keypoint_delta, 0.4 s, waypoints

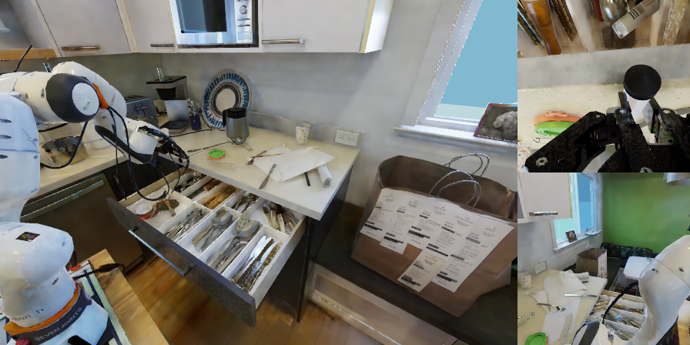R -407 515 1005, 49 71 51, -72 0 69, 19. Camera 535, -1 53 85, 100 2 0

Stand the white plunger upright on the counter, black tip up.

R500500503486500514514500487
